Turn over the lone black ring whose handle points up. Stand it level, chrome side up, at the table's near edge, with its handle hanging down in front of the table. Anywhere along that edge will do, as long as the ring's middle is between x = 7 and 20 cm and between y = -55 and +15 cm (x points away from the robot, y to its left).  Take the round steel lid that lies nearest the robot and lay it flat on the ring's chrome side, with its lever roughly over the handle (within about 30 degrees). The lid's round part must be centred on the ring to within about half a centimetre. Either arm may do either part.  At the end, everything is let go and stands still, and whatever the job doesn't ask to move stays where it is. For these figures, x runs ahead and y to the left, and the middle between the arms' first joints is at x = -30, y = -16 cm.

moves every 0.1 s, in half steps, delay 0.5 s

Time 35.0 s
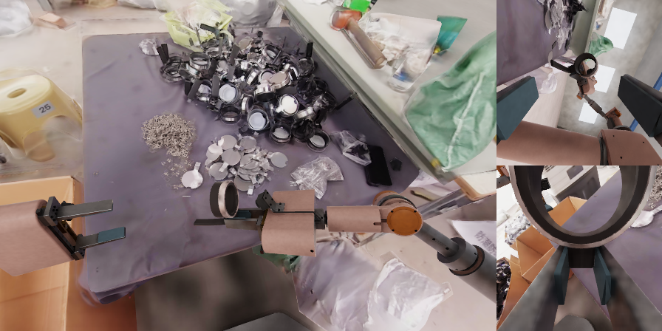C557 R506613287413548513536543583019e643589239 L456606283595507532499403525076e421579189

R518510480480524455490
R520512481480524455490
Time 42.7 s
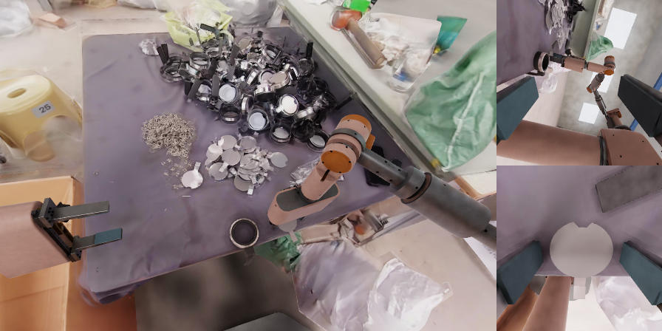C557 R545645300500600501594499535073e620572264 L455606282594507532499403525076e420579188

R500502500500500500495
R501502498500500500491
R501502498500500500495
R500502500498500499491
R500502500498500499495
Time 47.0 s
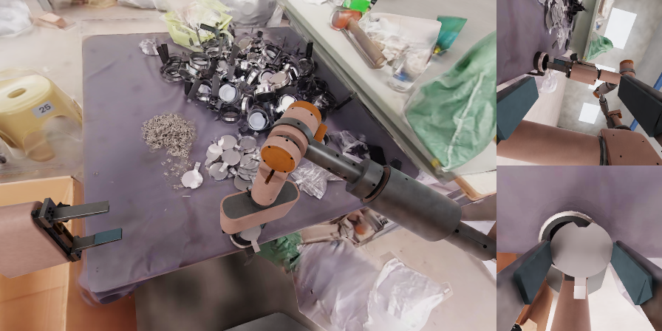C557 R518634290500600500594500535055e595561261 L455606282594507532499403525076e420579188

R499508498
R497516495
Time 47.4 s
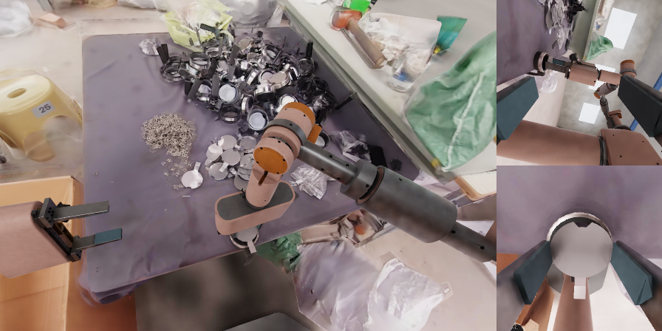C557 R517635290500600500594500535055e593560261 L455606282594507532499403525076e420579188

R500504500e502506494
Re502508492
Re502508492
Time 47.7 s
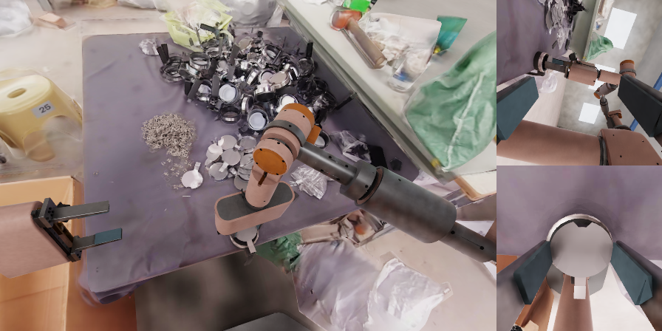C557 R516636290500600500594500535055e593560261 L455606282594507532499403525076e420579188

Re502508492
R500502500
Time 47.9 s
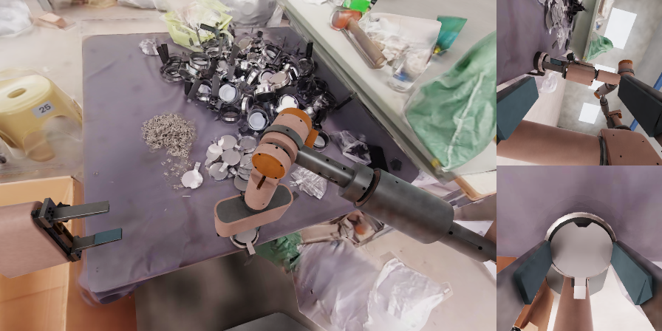C557 R516637289500600500594500535055e593560261 L455606282594507532499403525076e420579188

R499504498
R501502498500500500514
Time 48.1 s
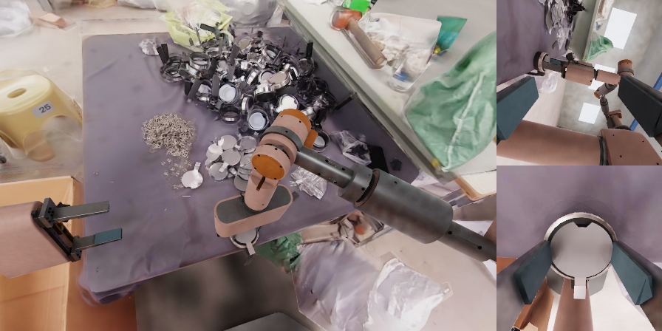C557 R516637289500600500594500535055e593560261 L455606282594507532499403525076e420579188

R500502500502500501512
hold
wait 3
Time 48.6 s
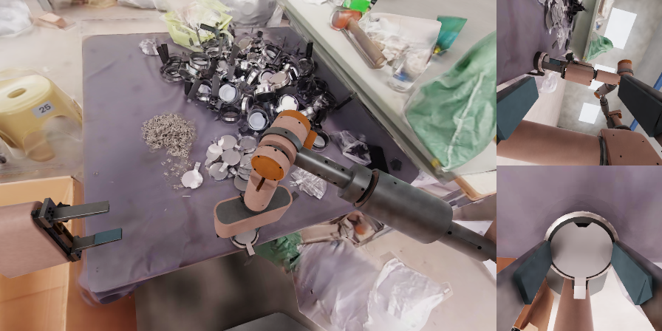C557 R516638289500600500594500535060e593560262 L455606282594507532499403525076e420579188

R502480501
R500460500
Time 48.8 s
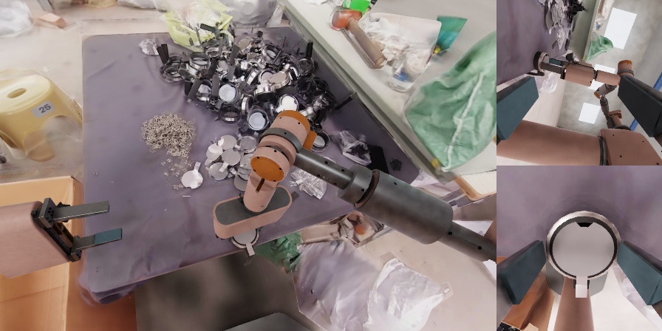C557 R516638289500600500594500535067e593560262 L455606282594507532499403525076e420579188

R500444500500500500509
R500432500499500502509
R498446501
R497468503
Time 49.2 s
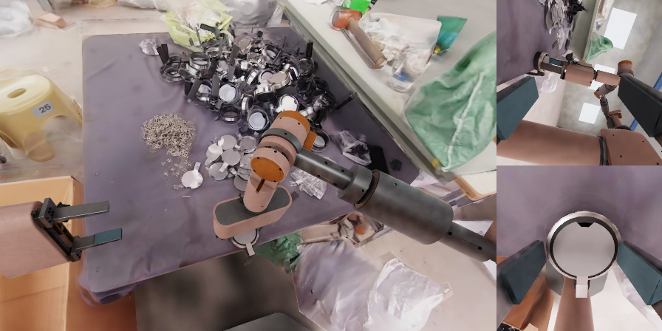C557 R516637289500600501594500535067e594560262 L455606282594507532499403525076e420579188

R500486500
R500496500
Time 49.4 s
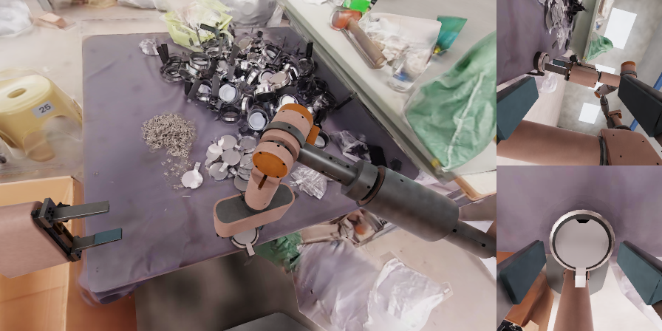C557 R516633289500600501594499535070e594560263 L455606282594507532499403525076e420579188

hold
hold
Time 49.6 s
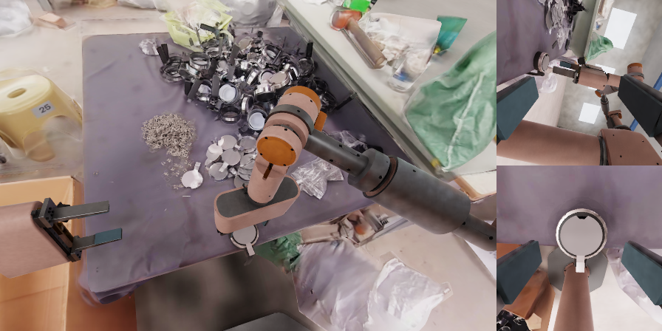C557 R516626289500600501594500535076e595558265 L455606282594507532499403525076e420579188

hold
hold
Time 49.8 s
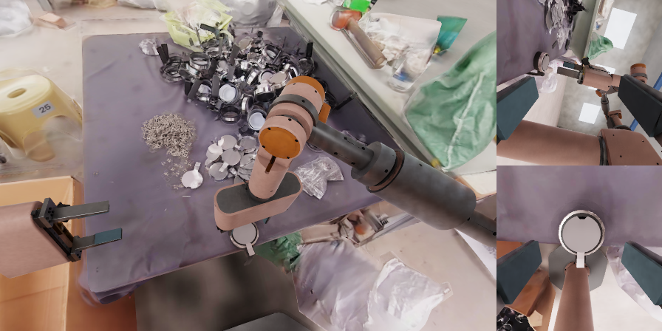C557 R516623289500600501594500535076e595558265 L455606282594507532499403525076e420579188

hold
hold
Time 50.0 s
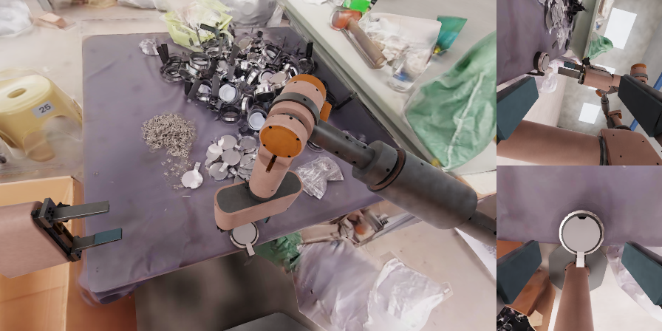C557 R516623289500600501594500535076e595558265 L455606282594507532499403525076e420579188

hold
hold
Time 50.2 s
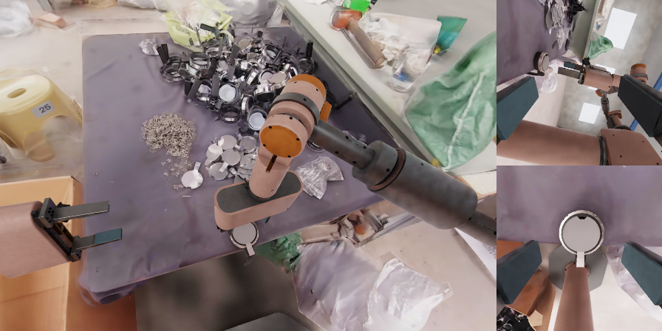C557 R516623289500600501594500535076e595558265 L455606282594507532499403525076e420579188

hold
hold
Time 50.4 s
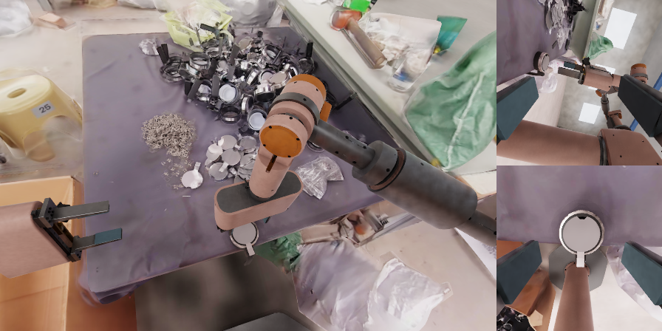C557 R516623289499600501594500535076e595558265 L455606282594507532499403525076e420579188

hold
hold
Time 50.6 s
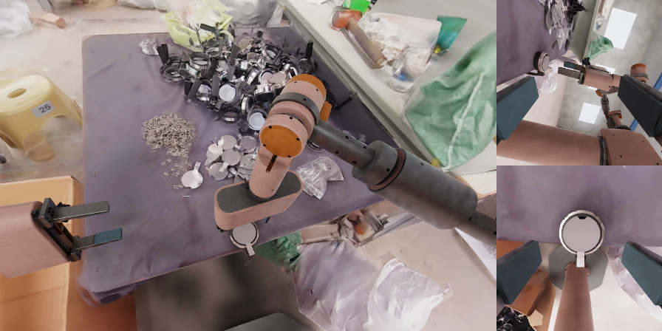C557 R516623289499600501594500535076e595558265 L455606282594507532499403525076e420579188

done
